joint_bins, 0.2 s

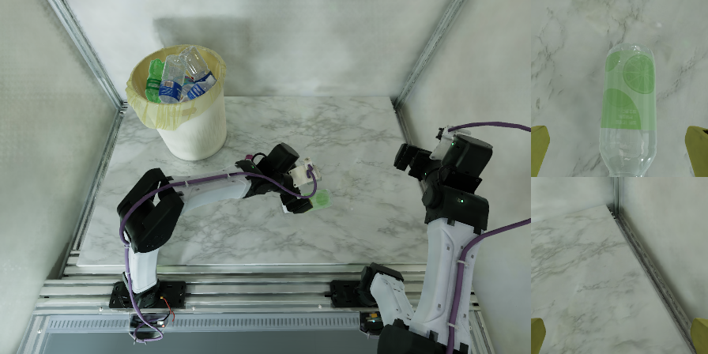R joints -20 51 60 -42 0 0, 267 -412 296, 78 -32 -54, -38 -93 0, 93. L joints -52 113 81 -15 15 17, 281 -136 107, 18 -68 -72, -97 -26 0, 88. Camera -110 -9 851, 51 -1 -86, -1 -100 1

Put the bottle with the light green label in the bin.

128 128 128 128 128 128 255 128 128 128 128 128 128 241
